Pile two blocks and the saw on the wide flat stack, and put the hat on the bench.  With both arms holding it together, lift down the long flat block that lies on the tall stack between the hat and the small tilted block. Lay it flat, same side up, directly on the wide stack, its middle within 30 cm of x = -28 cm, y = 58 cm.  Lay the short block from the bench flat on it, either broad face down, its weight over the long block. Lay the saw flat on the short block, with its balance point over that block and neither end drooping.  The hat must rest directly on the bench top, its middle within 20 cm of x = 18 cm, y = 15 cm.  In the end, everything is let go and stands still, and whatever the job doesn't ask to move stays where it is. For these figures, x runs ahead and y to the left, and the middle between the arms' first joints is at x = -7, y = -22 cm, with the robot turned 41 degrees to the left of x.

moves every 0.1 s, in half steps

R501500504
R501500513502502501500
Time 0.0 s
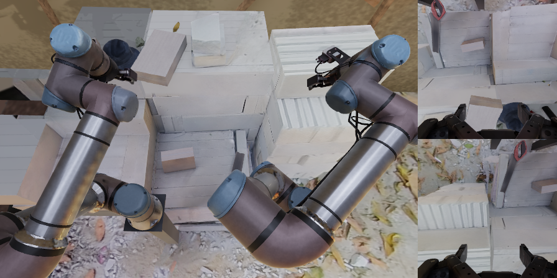C561 R606653391500588547400500500088 L422653394500589546400499502088

R500500529503504503500
R501498550505506505500
R499500572506508508500
R492500595509510511500
R483502620511512513500
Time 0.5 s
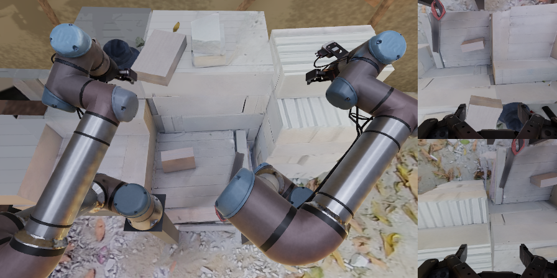C561 R606653399499587549400497504088 L422653394500589546400499502088

R471506641514514516500
R456512660515516521500
R437518675516518523500
R414526688517518528500
R387536697516518531500
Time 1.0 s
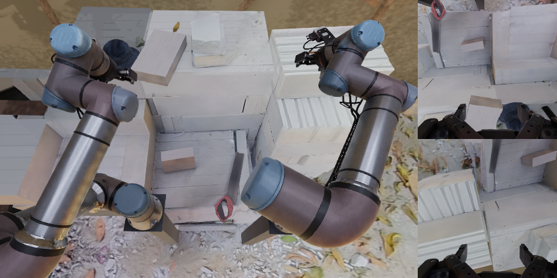C561 R599656423494583556402485512088 L422653394500589546400499502088

R359546702517518536500
R330558700516518540500
R359548650512514532500
R338556644511512536500
R313566635510512538500
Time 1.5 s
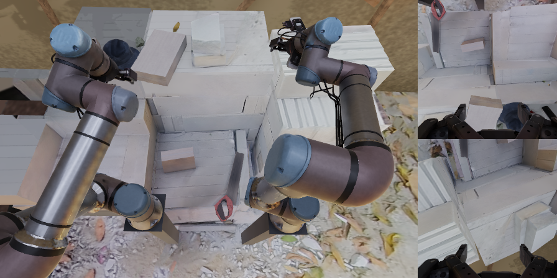C561 R578663449485577562407467518088 L422653394500589546400499502088

R276580635509512544500
R314566602506508537500
R289574593505508541500
R269584577504508545500
R312568556502506536500
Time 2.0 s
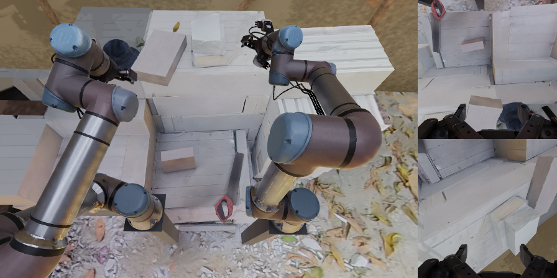C561 R547675466473570566418448521088 L422653394500589546400499502088

R284580546501506540500
R265588530498504543500
R310572520499502535500
R289582506496502538500
R277590490495502540500
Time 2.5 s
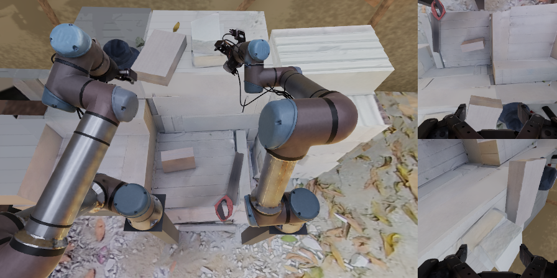C561 R519685470462564567429434523088 L422653394500589546400499502088

R258598474492500543500
R308580474494500536500
R309580461492500535500
R316580451490498535500
R317582441490498535500
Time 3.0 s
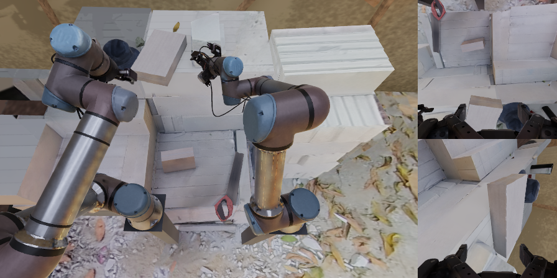C561 R485700466449557564445421526088 L422653394500589546400499502088

R325580435488498534500
R345572436489498530500
R375558442491498525500
R408542456493498519500
R442528471495498511500
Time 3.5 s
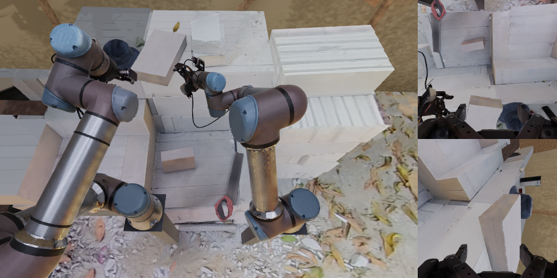C561 R464710457440552561456415530088 L422653394500589546400499502088

R467516485498500508500
R481508493
R490504497
R494502498
hold
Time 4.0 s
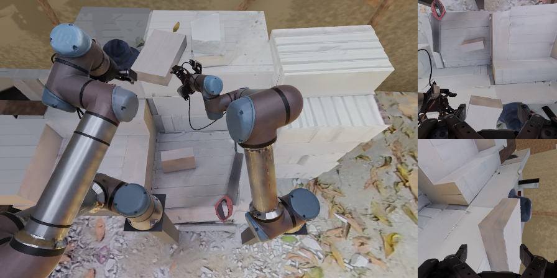C561 R461711456439551560458414531088 L422653394500589546400499502088

hold
hold
hold
hold
R496504505507500506500 L494506507497502495500
R493510509515500514500 L490514514496502491500
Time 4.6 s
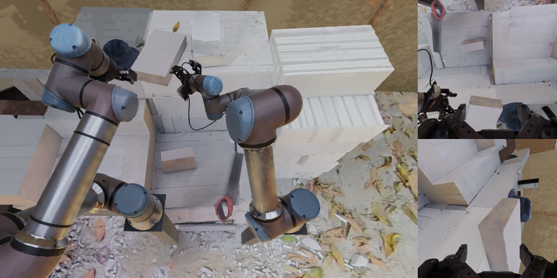C561 R461711456439550561459414530087 L422654394500589546400499502088

R490514512521500520500 L483520522494504486500
R490518514525500523500 L480524528493504481500
R492520514526500526500 L477526529493506479500
R492518512523500523500 L480522528493504481500
R492518512523500523500 L480522528493504481500
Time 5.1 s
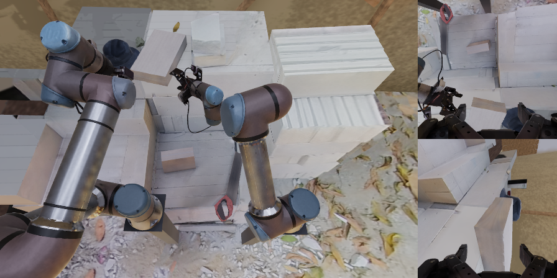C561 R459714458434535566470407519087 L419657398509590542400508504088

R492518512523500523500 L479522530493504481500
R492518512522500525500 L477524529493506479500
R492518512523500523500 L478524527493506481500
R492518512523500523500 L477524529493506479500
R492518512523500523500 L477524529493504479500
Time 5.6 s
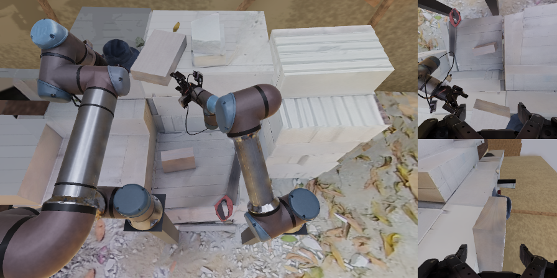C561 R457716459430519569482402508087 L416661402519591538402518506088

R492518512524500525500 L477524531493504479500
R494516513523500523500 L479522530495504482500
R487514517517500519500 L480522528495504482500
R481512522515500514500 L480522528495504482500
R475510528511500511500 L480522528493504481500
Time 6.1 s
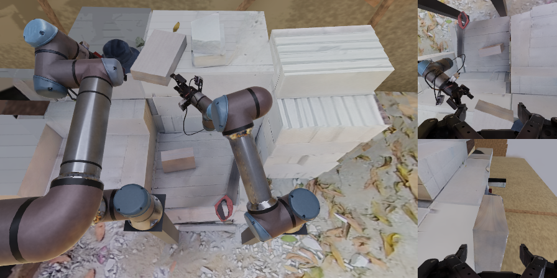C561 R456718461429504570492400498087 L413665406528590535404527507088

R471508531510500509500 L480522528493506481500
R474506526508500508500 L483518522494504486500
R474504528505500505500 L481520522494504486500
R472502527 L481520524494504484500
R469500531 L478522525493504481500
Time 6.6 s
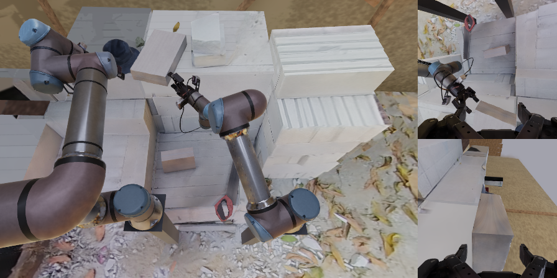C561 R451719466429498570496400493087 L410668410537588530407536508088

R469500531 L480522526493504481500
R468500533 L478524527493506481500
R468500533 L477524529493506481500
R468500533 L477526529493506479500
R471500531 L478524527493504481500
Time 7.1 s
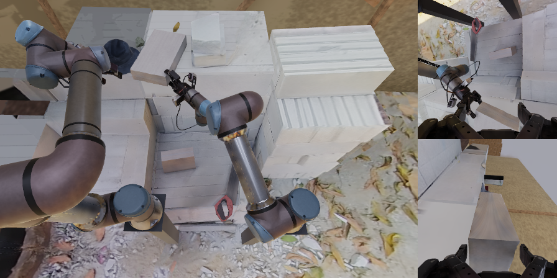C561 R446719471429498570497400493087 L407672414546585526411546509088

R477500523 L478524527493504481500
R486500515 L477524529493504481500
R492500508 L477526529491506479500
R496500505 L478524527493504481500
R499498504498500499492 L477524529493506481500
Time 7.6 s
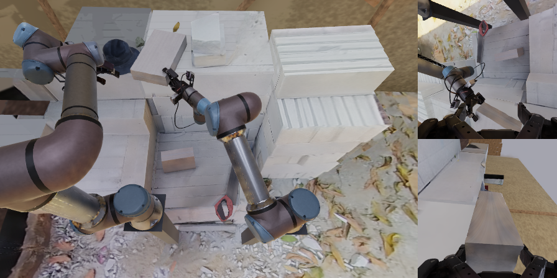C561 R444719473429498570497400493087 L403676418555581521417555509088

R499498502498500499492 L477524529493504479500
R499498502498500499492 L477524531491506479500
R500496500 L478524527493504481500
R500494500498500501491 L478524527493504481500
R500492500498500501495 L477524529493504481500
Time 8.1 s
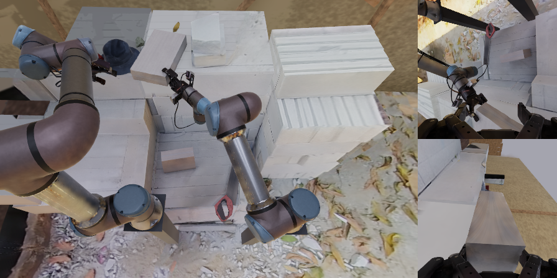C561 R444719473429499570496400495080 L400680422563576516423563509088

R500490500498500501495 L477526529491504479500
R500490500500500500495 L478524527493504481500
R500488500500500500492 L477524529493506481500
R502486501502500501494 L477524529493506481500
R502488501502500501494 L477526531493506479500
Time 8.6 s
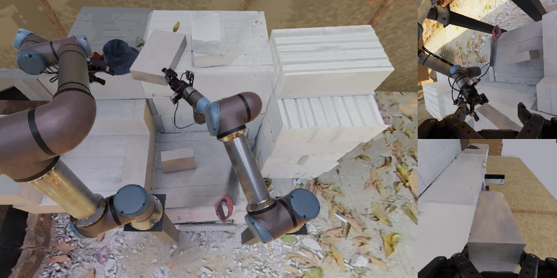C561 R444719473429500570496400496074 L397684426571569512430571508088

R502488501501500502494 L478524527493504481500
R501486502499500502460 L477524529493504481500
R501486502 L477524529491504481500
R501486502 L477526531491504479500
R501486502 L478524527493504481500
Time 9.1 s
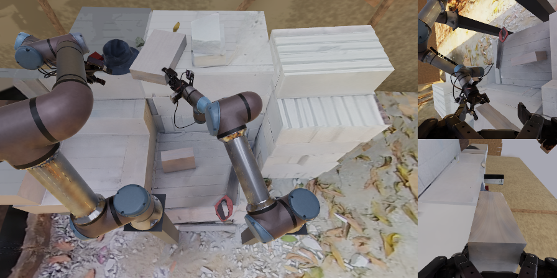C561 R444718473429500570497400497074 L393687430578562507437578506088

R501484502 L481524530493504479500
R501484502499500502490 L483526531493506481500
R503482503 L483526533493506479500
R503484503 L485526531493506481500
R503484503498500501490 L488528534493504481500
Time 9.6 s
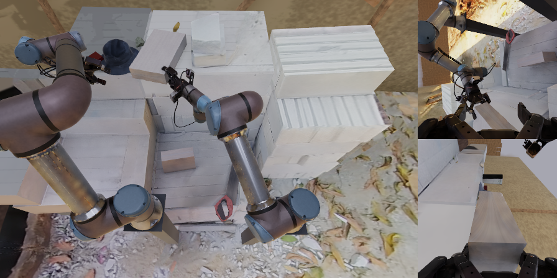C561 R444717474429501570497400498074 L391691434583555503445583505088

R501484502 L490528535493504481500
R501484502 L492530535493504481500
R501484502498502501490 L494530538493504481500
R501486502 L496524530494504486500
R501486502 L498524531494504486500
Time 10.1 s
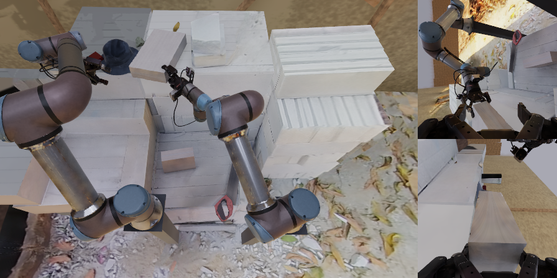C561 R444715474429502570498400500074 L390696440589546499454589503088

R501486502 L502524532494504486500
R499486502498500501490 L503526534494504486500
R499486502 L506528537494504484500
R500486500 L506528537494504486500
R500488500 L507526535496504486500
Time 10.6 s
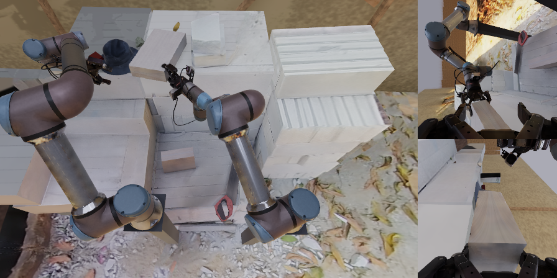C561 R444713474429502571498400501074 L390699444592539495461592501088

R500488500 L505524533496502486500
R500488500 L507522529495502488500
R500488500 L505520526495502488500
R500488500500500500490 L506518524496502491500
R500490500 L506518522496502491500
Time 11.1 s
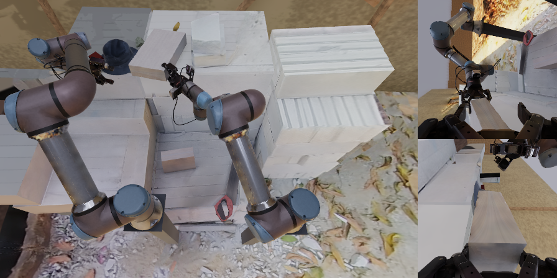C561 R444712474429503571498400502075 L391702448594534494466594499088

R500490500 L505516520498502493500
R500490500 L505514520498502493500
R500492500 L503512518498502493500
R500492500499500502490 L504510516497502495500
R499492502 L504510514
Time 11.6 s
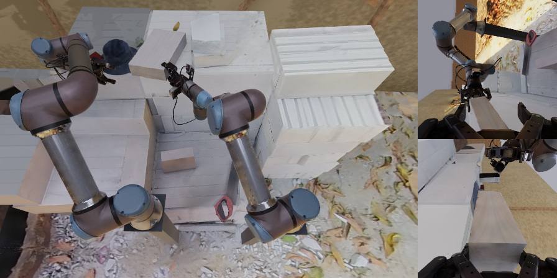C561 R444711475429503571498400503075 L391705451595530492470595498088

R501492502 L505510512499502496500
R501492502 L503508511
R499494502 L503508511499500496500
R499494502 L504506509
R499494502 L502506509
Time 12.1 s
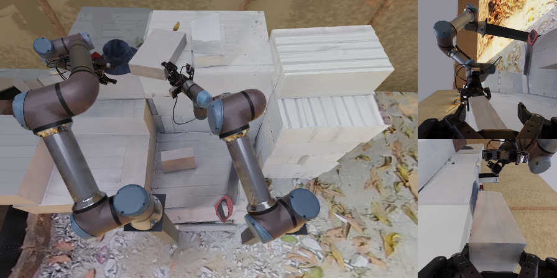C561 R444711475429503571499400503075 L392706453595528491471596497088

R499494502 L502506509499500498500
R501494502 L502506509
R502494501 L502506509499502498500
R502496501498500499490 L502506507
R502496501 L502506507499502496500
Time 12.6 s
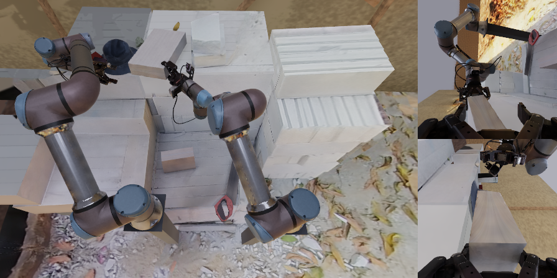C561 R444710475429503570499400503075 L392706454596527491472596497088

L502506507
L502506507
R500502500 L504506507
L502504507499500498500
L502504507
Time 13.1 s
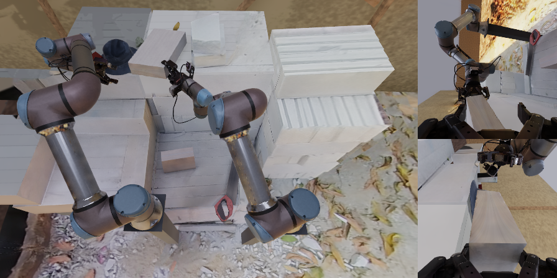C561 R444709475429503571499400503076 L392707455596526490474596497088

R498504499 L503502505
R498504499 L501502502
R498504499
R498504499
R500504500
R500504500
R500504500
R500504500
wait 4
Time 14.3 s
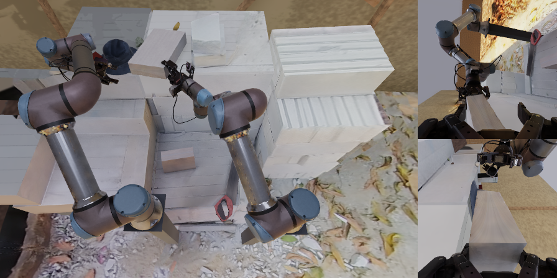C561 R444709475429504570499400504075 L392708455596525490474597496088

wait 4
R500500500
R501498498
R499498498
R499498496
R498498493
R498498493
R496498491
R494496490
R495496488
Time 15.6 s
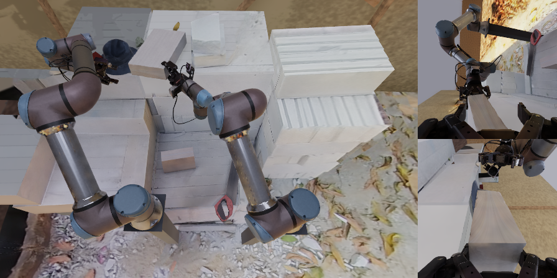C561 R444710475429504571498400504075 L392708455596525490474597496088

R495494488
R495492488
R495492488
R495490488
R495490488
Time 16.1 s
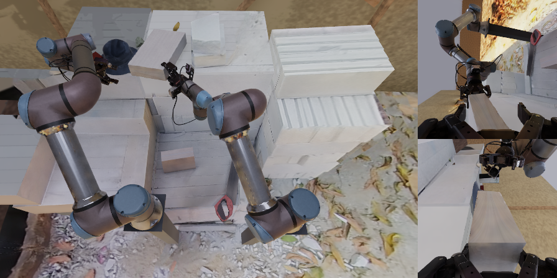C561 R444711473429504571498400505074 L392708455596525490474597496088

R495488488
R495488488
R495488488
R495488488
R495488488
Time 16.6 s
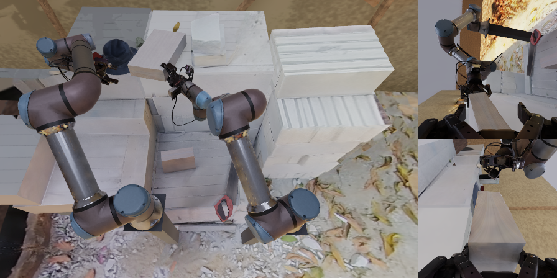C561 R444711473429505571498400505074 L392708455596525490474597496088

R495486488
R494486490
R494486490
R494486490
R495486488
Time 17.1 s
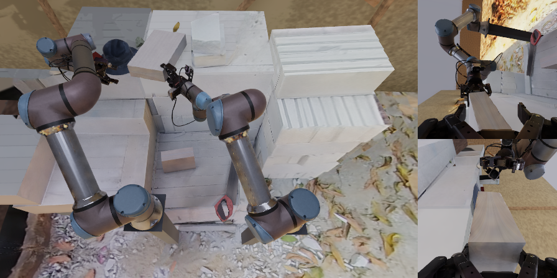C561 R443711472429505571498400505074 L392708455596525490474597496088

R493486488
R495486488
R495486488
R495486488
R495486488
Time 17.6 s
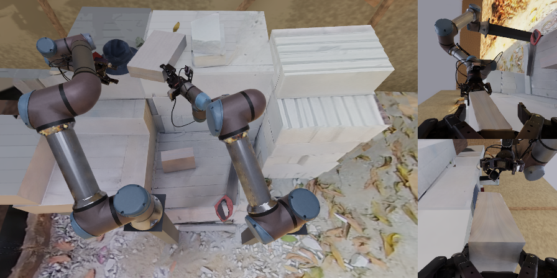C561 R443711470429505571498400505074 L392708455596525490474597496088

R495486488
R495486488
R495486488
R495486488
R495486488
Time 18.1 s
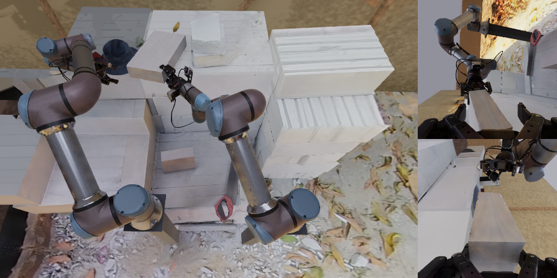C561 R442711469429505571498400505074 L392708455596525490474597496088

R495486488
R495486488
R495486488
R495486488
R495486488
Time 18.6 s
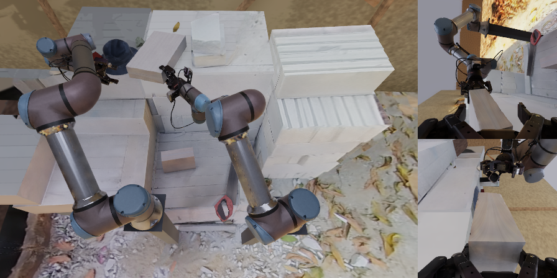C561 R442711468429505571498400505074 L392708455596525490474597496088

R495486488
R495486488
R495486488
R495486488
R495486488
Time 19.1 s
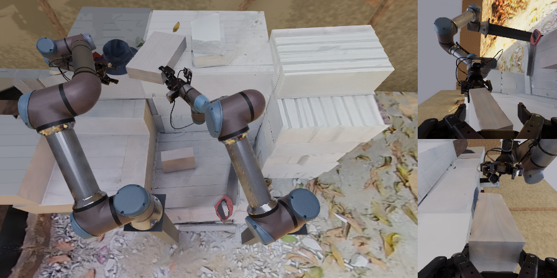C561 R442711467429505571498400505074 L392708455596525490474597496088

R495486488
R495486488
R495486488
R495486488
R495486488
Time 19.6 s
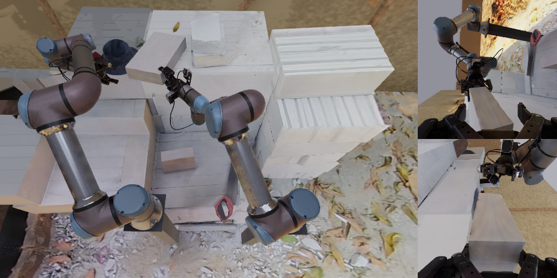C561 R441711466429505571498400505074 L392708455596525490474597496088

R494486490
R494486490
R495486488
R494486490
R496486491
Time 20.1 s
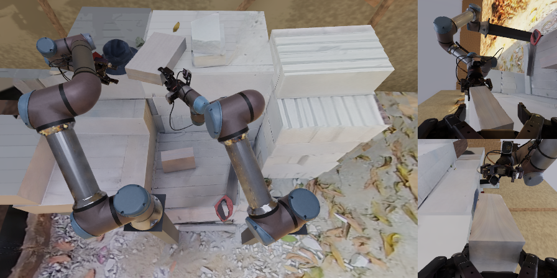C561 R441711465429505571498400505074 L392708455596525490474597496088

R498486493
R497486495
R497486495
R497486495
R497488495
R499488498
R499490498
R499492498
R501492498
R500492500
R500494500
R500494500
R500494500
R500494500
R500494500
R500494500
R500494500
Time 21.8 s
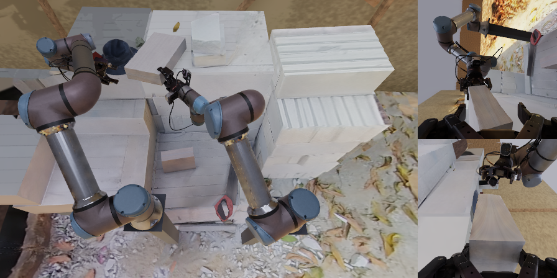C561 R440710464429504570498400504075 L392708455596525490474597496088

R500496500
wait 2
R501496498
R499498498
R499498496
R498500493
R498502493
R498502493
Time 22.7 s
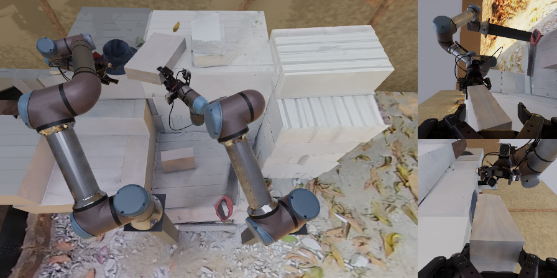C561 R440709464429503571499400503075 L392708455596525490474597496088

R496504493
R496504493
R496504491
R496506491
R496506491
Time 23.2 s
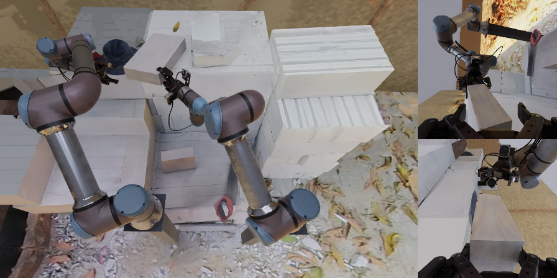C561 R440709463429503571499400503075 L392708455596525490474597496088

R498506491
R498506491
R498506491
R496506491
R496506493
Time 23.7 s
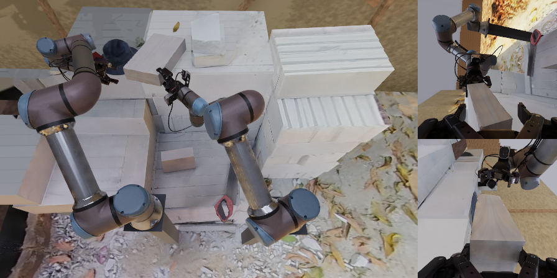C561 R440709462429503571499400503075 L392708455596525490474597496088

R496506493
R496506493
R496506491
R496506491
R496506491
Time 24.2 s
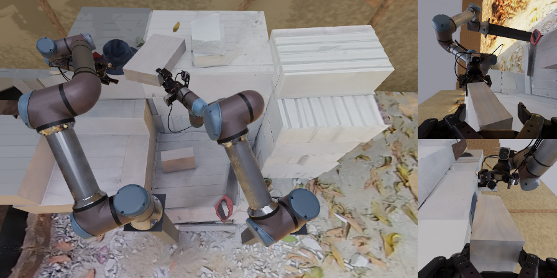C561 R439709461429503571499400503075 L392708455596525490474597496088

R498506491
R498506491
R498506491
R496506493
R496506493
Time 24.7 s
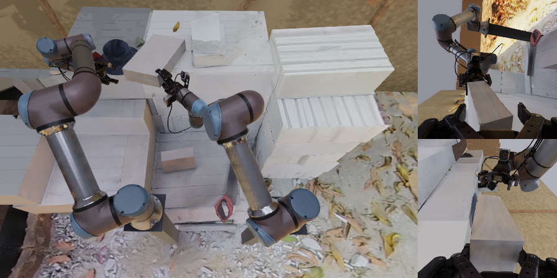C561 R439709460429503571499400503075 L392708455596525490474597496088

R496506493
R496506491
R496506491
R496506491
R496506491
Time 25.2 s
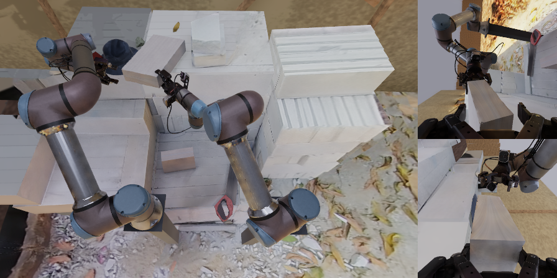C561 R438709458429503571499400503075 L392708455596525490474597496088

R496506491
R498506491
R498506493
R498506493
R496506493
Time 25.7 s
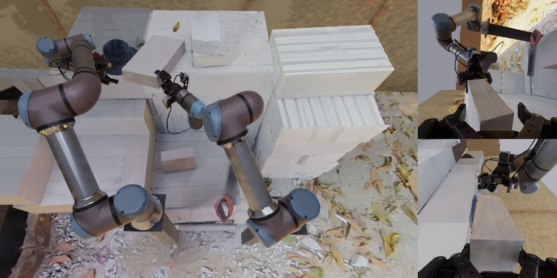C561 R438709458429503571499400503075 L392708455596525490474597496088

R496506491
R496506491
R496506491
R496506491
R496506491
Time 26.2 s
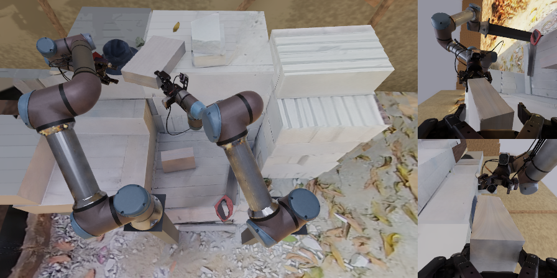C561 R438709456429503571499400503075 L392708455596525490474597496088

R496506491
R496506491
R498506493
R498506493
R498506493
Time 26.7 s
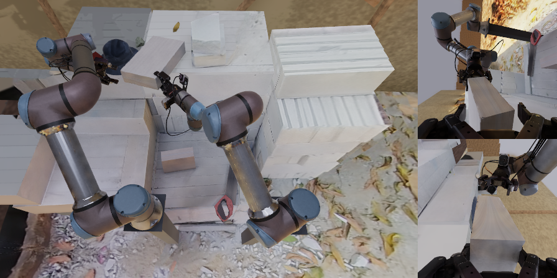C561 R437709455429503571499400503075 L392708455596525490474597496088

R498508493
R498508493496500501490
R498508493
R497508495494500500490
R499508498494500500490
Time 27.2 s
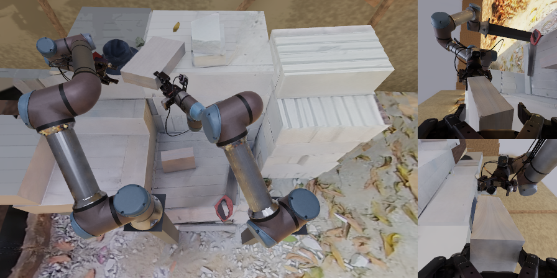C561 R437708455429503571499400504075 L392708455596525490474597496088

R499510498494500500490
R498510499494500500490
R499512498
R498512499
R498512499
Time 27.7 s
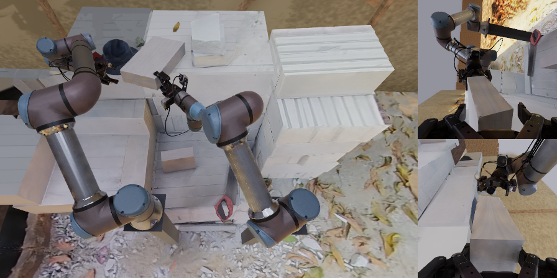C561 R437708454429504571500400505075 L392708455596525490474597496088

R498510499
R500510500
R500508500
R500508500
R500508500
R500506500
R500506500
R500506500
R500504500
R500504500
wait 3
L501504513501500498500
L500508523499500496500
L501512535500500494500
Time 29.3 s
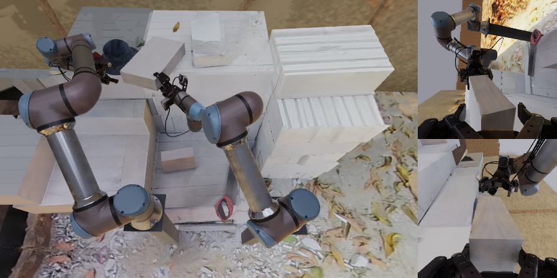C561 R437709454429505570500400507074 L392707456596525490475597496088

L501516542498500491500
L500516544500500492500
L501514540500500494500
L510514530
L517512519
